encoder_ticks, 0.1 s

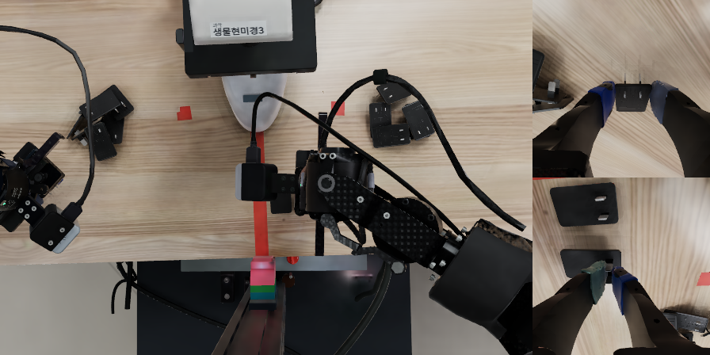R joints 18 27 -61 88 15 30 -59, 183 -70 37, 5 5 -100, 100 -5 4, 5. L joints -34 -63 78 79 51 -36 -19, 184 294 35, 1 1 -100, -72 69 0, 29. Camera 154 -29 714, 6 3 -100, -2 -100 -3
2251,2357,1352,3054,2214,2385,1375,5,1665,1334,2932,2942,2627,1636,1836,29

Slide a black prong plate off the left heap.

2273,2343,1308,3001,2196,2380,1426,2,1661,1367,2946,2883,2646,1656,1819,24
